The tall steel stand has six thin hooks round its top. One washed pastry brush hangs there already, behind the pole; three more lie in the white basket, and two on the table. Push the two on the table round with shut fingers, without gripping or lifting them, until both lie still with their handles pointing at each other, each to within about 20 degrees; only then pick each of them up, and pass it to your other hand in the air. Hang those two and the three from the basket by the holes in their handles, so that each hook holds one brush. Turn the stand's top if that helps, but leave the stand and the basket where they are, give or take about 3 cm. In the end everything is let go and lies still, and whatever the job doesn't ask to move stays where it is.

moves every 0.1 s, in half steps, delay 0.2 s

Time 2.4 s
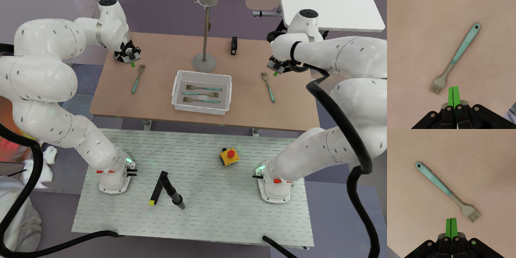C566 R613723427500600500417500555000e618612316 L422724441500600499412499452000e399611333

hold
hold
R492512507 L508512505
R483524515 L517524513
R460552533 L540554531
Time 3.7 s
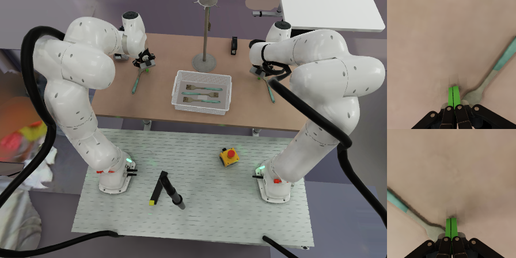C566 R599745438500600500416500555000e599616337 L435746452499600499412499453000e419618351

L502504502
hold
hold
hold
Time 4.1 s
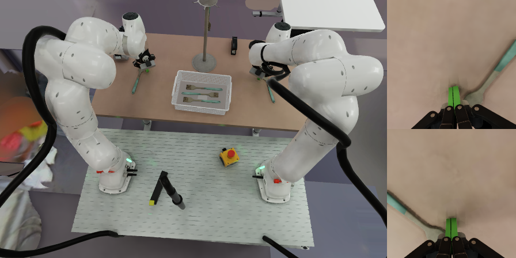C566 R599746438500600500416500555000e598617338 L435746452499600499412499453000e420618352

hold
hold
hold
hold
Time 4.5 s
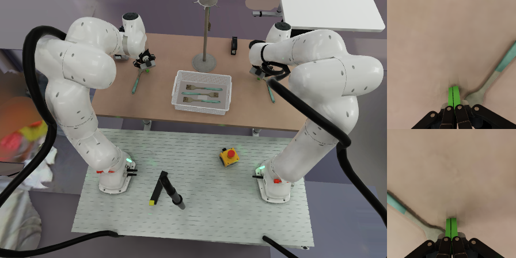C566 R599746438500600500416500555000e599617338 L435746452499600499412499453000e420619352

R510500501 L488502501
R522500502500502500500 L476502504500498500500
R538500505500510500500 L461500509500490500500
R545500509500516500500 L455500509500484500500
R551500508500520498500 L446500508500478500500
R554502504498520498500 L440500504500476500500
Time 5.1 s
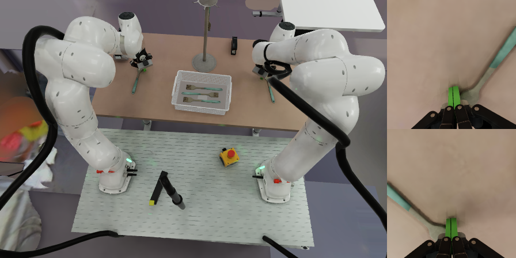C566 R606746439500600501420499560000e600617338 L428747453500600499415499447000e418619353

R560500496498522500500 L436500497500476500500
R564500493500524500500 L435500491500476500500
R563500485500524500500 L439498482502476500500
R559500480500524500500 L438498478502476500500
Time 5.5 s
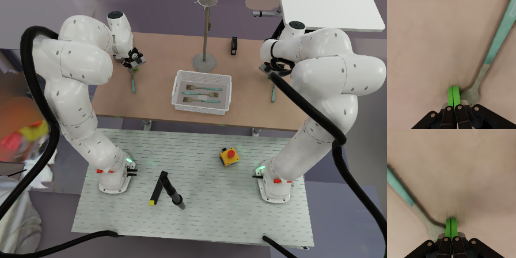C566 R618746439500600500431500572000e601617339 L415747454500600499426499433000e415618353

R558498472500524500500 L440498468500476500500
R556498468500524498500 L441498464500476500500
R551500460500524498500 L447498460500476502500
R549500458500524500500 L450500453500476502500
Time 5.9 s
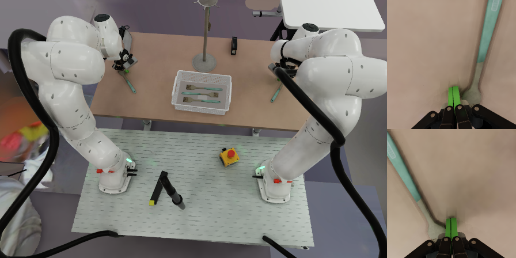C566 R630746434500600500445500584000e605616337 L402747449501600499440500420000e410616349

R545500451500524500500 L454500447500474502500
R540498449500524500500 L458498445500474500500
R532500444500524498500 L466498440500474500500
R532500442500524498500 L470498440500474500500
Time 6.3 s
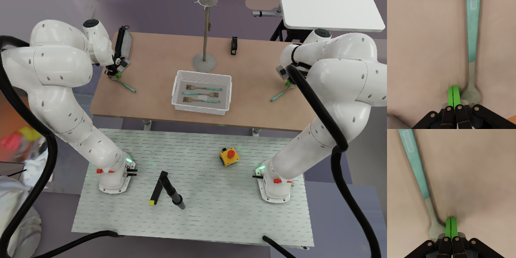C566 R640746425500600500461500592000e611614331 L393747439500600499456499410000e403614342

R526500440500524498500 L478500441502476502500
R520500440500524500500 L484500445502478502500
R512500443500522500500 L491496461500486500500
R508500447500520500500 L496490476500492500500
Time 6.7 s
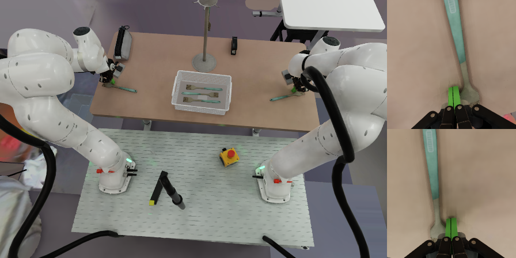C566 R645746413500600500479500598000e618612321 L387747427500600500473500404000e395612332

R502494466500514498500 L515456485500488500500
R501488480500508498500 L535428481498482502500
R481456489500512498500 L546422477498478500500
R465428487500520500500 L542442475498476502500
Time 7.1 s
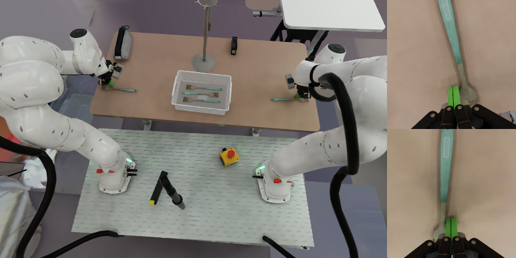C566 R646745406500600500489500599000e623612309 L390739424501600500483500402000e390612323

R453424481500524500500 L527480484500486502500
R456446477498526500500 L509496491
R473482488498514498500 L494504496
R492496497
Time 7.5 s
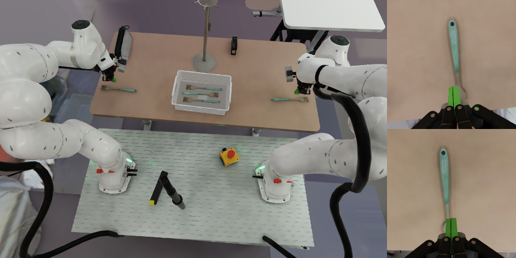C566 R638731403499600501506499600000e625613298 L396731421500600500493500400000e387612314

R504504498
R504502498
hold
hold
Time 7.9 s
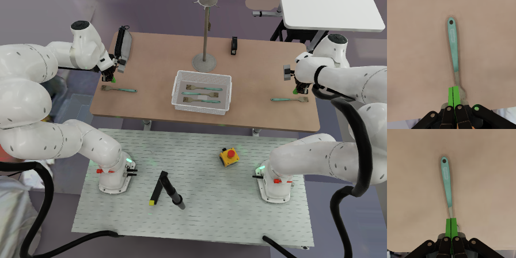C566 R637731403500600500507500600000e625613296 L396731421500600500493500400000e387612314

hold
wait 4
L498516498500504500527
L494534496500506500527
L489562493500506500524
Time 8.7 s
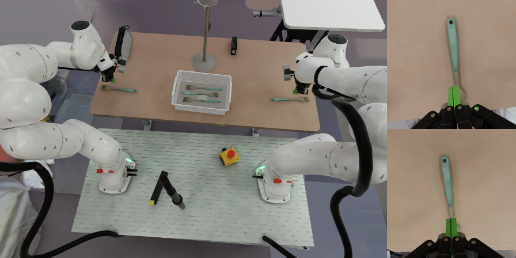C566 R637731403500600500507500600000e625613296 L396732420500600500492500400003e388612315

L488576495500508500514
L492558499500506500500
L498534502
L500510504
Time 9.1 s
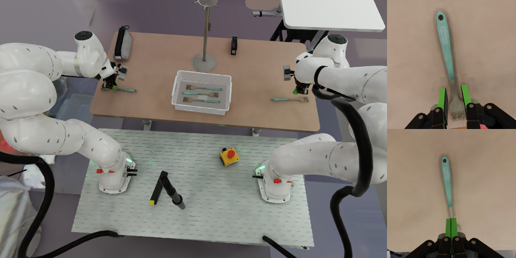C566 R637731403500600500507500600000e625613296 L394745419500600500488500401027e389611320

L500508500
L498506502
hold
hold
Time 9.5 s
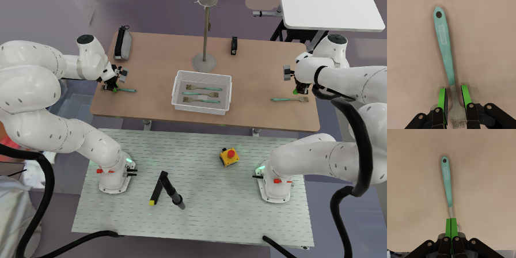C566 R637731403500600500507500600000e625613296 L394747419500600500487500401027e391611323

hold
R484492503500500504527 L500500502500500500473
R470484506501500508527 L500500502500500500473
R434462509501500520525 L500500500500500500476
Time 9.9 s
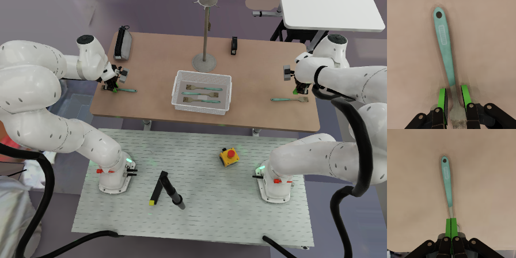C566 R636731403500600501507499600002e626614295 L394747419500600500487500401024e391611324

R411446511502500530516 L500500500500500500487
R389434514501500536507 L500480500500500500491
R389436514501500536500 L500460500500500500491
R387436516503498536500 L522430498497500490491
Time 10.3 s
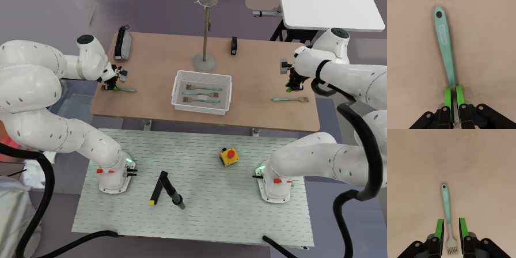C566 R619721405481598502508499600028e629615292 L394746419500600500487500401010e390611322

R389434514503498536500 L540418495497500482491
R389434514503500536500 L584424496495500464491
R389434516503500536500 L610436498493498452491
R387436516503500536500 L624444499492500446491
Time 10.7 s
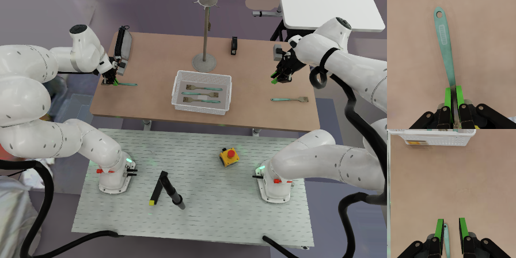C566 R596707409457590503508500600028e634617292 L403731419513599499488500401010e385613315

R389434518503500536500 L619442503494500448491
R389434518503500536500 L618440499494498446491
R389434518503500536500 L618442499494498446491
R389434518503500536500 L618440501494500446491
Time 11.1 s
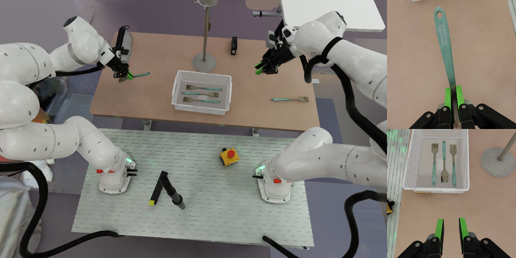C566 R572694412436576505508500600028e638617295 L429719420550586495489500401010e378614315

R389434518505500536500 L620440501494500446491
R389434520505500536500 L618440501494498446491
R389436520503500536500 L616440502494498448491
R389436522503500536500 L619440503496498448491
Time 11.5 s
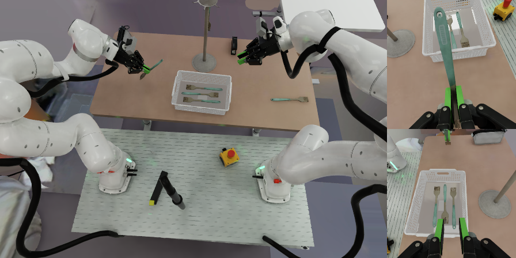C566 R549680415418557506507500600028e640617302 L454707420579561492490500401010e373616321

R389434522504500534500 L619440503496498446491
R403442519504502530500 L619442503496498446491
R415448518502500528500 L617440506496498446491
R445466514501500520500 L617440506494498448491
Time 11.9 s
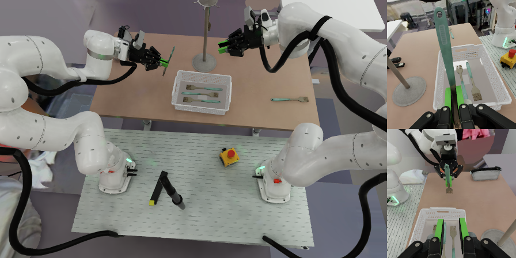C566 R526666419407536506507501600028e639617311 L479694420596526492491500400010e370619333

R465478511503500514500 L617440506494498446491
R488490505502502506500 L605446504496498450491
R496496502 L595454507497498456491
L561468506498498470491
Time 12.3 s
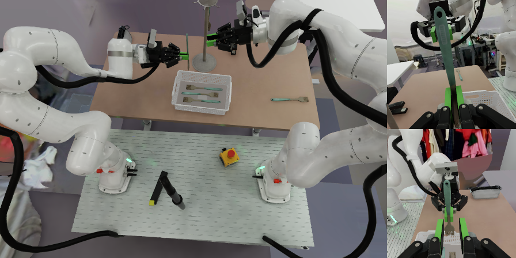C566 R518661420404526507507500600028e637616316 L504681420599489492492500400010e371623350

L538480505499500480491
L510492501499500492491
L502496500
hold
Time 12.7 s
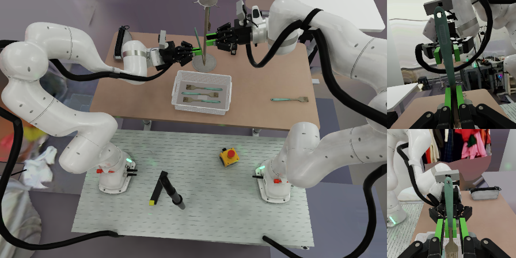C566 R518661421404526507507500600028e637616316 L513676421596474493493501400010e372629361

hold
hold
hold
hold
hold
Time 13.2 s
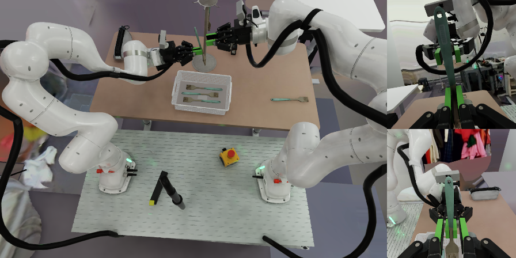C566 R518661421404526507507500600028e636616317 L513676421596474493493501400010e372629362

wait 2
R484502499
R468504498
R456508501
R454508505
R470504506
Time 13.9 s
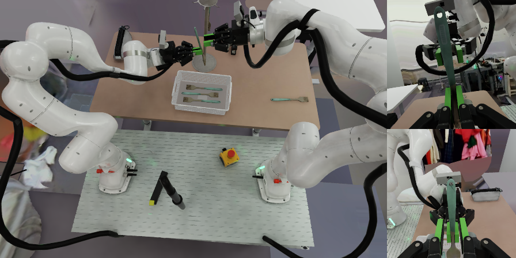C566 R513662420404526507507500600028e634616318 L513676421596474493493500400010e372629362

R482504505
R494502504
R496500504
R498500504
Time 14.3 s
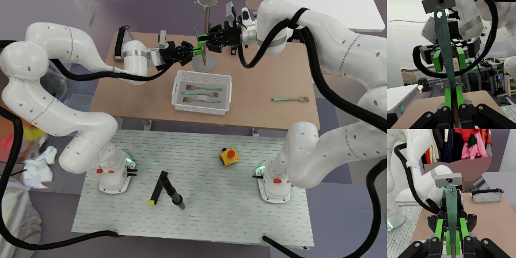C566 R508663420404526507508500600028e631614319 L513676421596474493493500400010e372629362

R498500504
R498502502
hold
hold
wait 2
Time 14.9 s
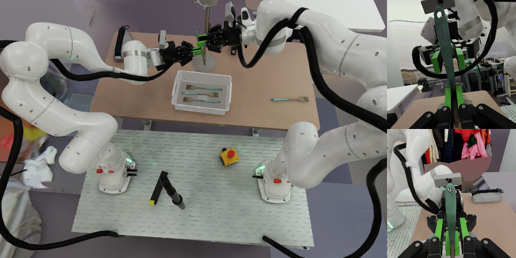C566 R508663421404526507508500600028e630614320 L513676421596474493493501400010e372629362

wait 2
R500500500500500500473
R500500498500500500473
R500500498500500500475
R500500498500500500485
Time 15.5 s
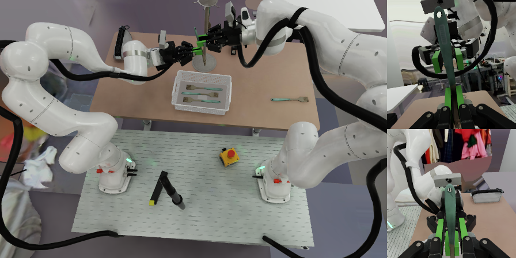C566 R508663421404526507507500600016e630614320 L513676421596474493493501400010e372629362

R500500500500500500488
R500500500500500500488
R500500500500500500488 L498500500500500500518
L496502500500500500518
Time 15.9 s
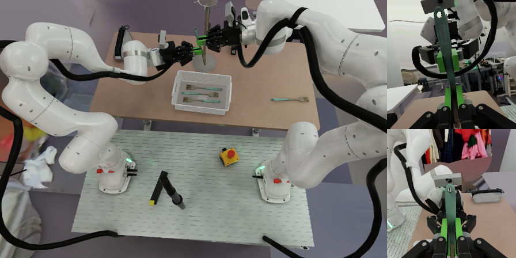C566 R508663421404526507507500600013e630614320 L513676421596474493493500400010e372629361

R502500500 L470510502501500520517
L446518504501500538508
R522494498 L442528498502500552500
R542488497 L463536485504502554500
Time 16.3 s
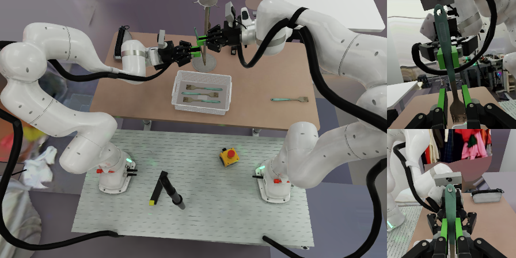C566 R508663421404526507507500600013e631615319 L507679422599487493493500400028e372626355

R571482505498518494490 L492546478504502556500
R583484514497536486490 L506548477502500556500
R588486518497548480490 L514554473502500556500
R587488516495550480490 L512554473504500556500
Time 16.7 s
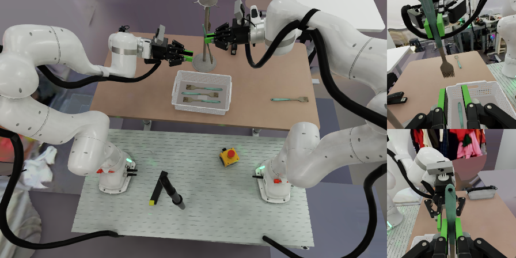C566 R521660424407530520521500598013e637616312 L503687418596526492492500400028e377617340

R585490534493552480490 L508552475504500556500
R575488539491552483490 L508552475504500558500
R556490556489548483490 L510554477504500558500
R543494569489546485490 L511550479504500556500
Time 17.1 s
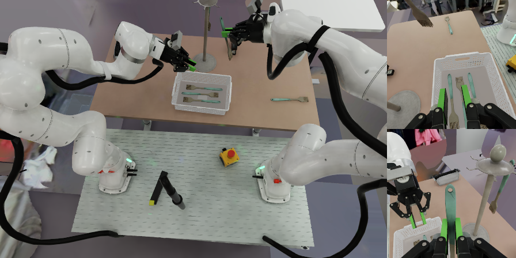C566 R539657430424542550555501583013e636616299 L505698413578562493491501400028e387613333

R506500560491528491490 L509552479504500556500
R481506543498510496490 L506550477504500556500
R472506528 L508550477504500558500
R478506528 L509550479504500556500
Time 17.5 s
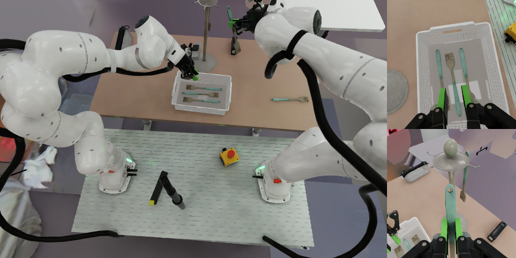C566 R541658441439551561571500570013e623613298 L507709408547588496490501400028e400611330

R483504519 L509548481504500554500
R489502515 L509544483504500552500
R496498506 L505530488503498538500
L508518493504498524500
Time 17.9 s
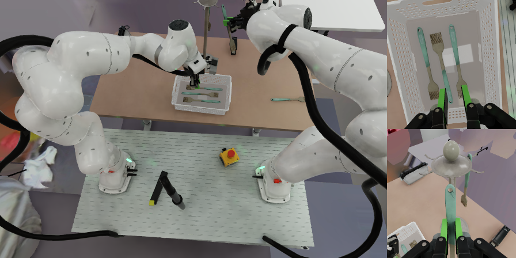C566 R538659445439550562571500570013e621612303 L508719403510599498489499401028e413612332

L500508498501500510500
L498504498
hold
L500504498
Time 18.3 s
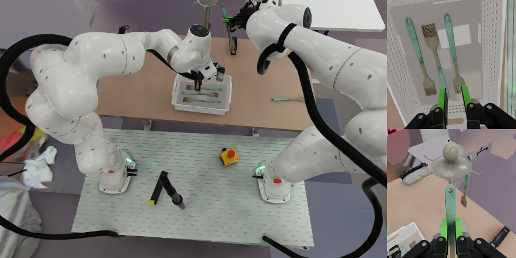C566 R538659445439550562571500570013e620612303 L509721402500600500490500401028e420613333

L500504498
L502504498
hold
hold
hold
